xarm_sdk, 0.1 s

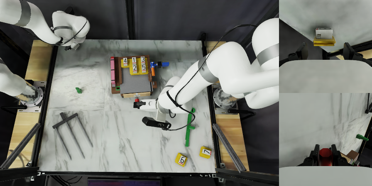R -57 -51 58, 16 71 -69, -6 70 71, 22. L 323 332 61, 32 46 -83, -83 56 0, 75. Camera -317 -66 991, 33 1 -94, 1 -100 0
right.set_servo_cartesian([-57.2, -51.4, 58.4, 133.9, 9.1, 175.7])
right.set_gripper_position(209)
left.set_servo_cartesian([322.7, 332.1, 60.8, -179.7, 33.7, -124.2])
left.set_gripper_position(713)

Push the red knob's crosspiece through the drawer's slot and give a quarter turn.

right.set_servo_cartesian([-52.5, -51.6, 57.8, 134.0, 9.2, 175.7])
right.set_gripper_position(173)
left.set_servo_cartesian([322.5, 332.1, 60.8, -179.7, 33.6, -124.2])
left.set_gripper_position(723)
